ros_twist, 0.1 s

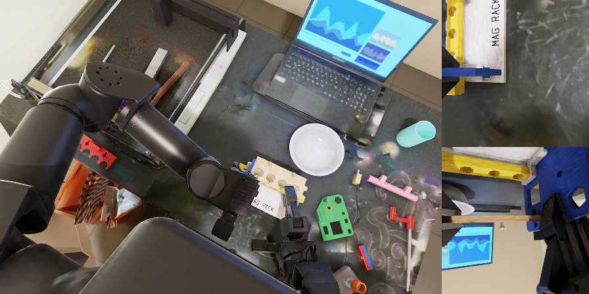R 343 -111 99, 85 51 -14, 16 1 99, 8. L 299 16 95, 26 1 -97, -5 100 0, 8. Camera 166 16 899, 24 13 -96, 49 -87 0

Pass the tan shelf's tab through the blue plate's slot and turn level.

right_twist: {linear: {x: 0.003, y: 0.004, z: -0.007}, angular: {x: 0.03, y: -0.66, z: 0.00}}
right_gripper: {position: 0.000}
left_twist: {linear: {x: 0.000, y: 0.000, z: 0.000}, angular: {x: 0.00, y: 0.00, z: 0.00}}
left_gripper: {position: 0.000}
